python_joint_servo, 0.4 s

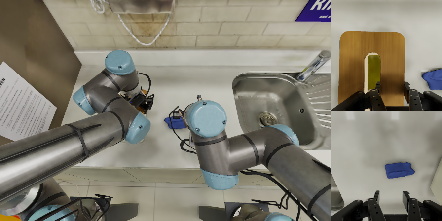R joints 108 -105 139 -150 -99 17, 373 -85 173, 47 -1 -88, 1 100 0, 50. L joints 51 -88 125 -129 -90 -220, 423 129 101, 3 -2 -100, 0 -100 2, 47. Camera 80 -9 755, 47 3 -88, 3 -100 -2
right.servo_j([1.892, -1.830, 2.422, -2.626, -1.729, 0.295])
right.gripper.move(0.050)
left.servo_j([0.883, -1.540, 2.178, -2.245, -1.567, -3.837])
left.gripper.move(0.047)

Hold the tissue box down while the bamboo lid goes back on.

left.servo_j([0.883, -1.558, 2.203, -2.272, -1.578, -3.836])
left.gripper.move(0.007)
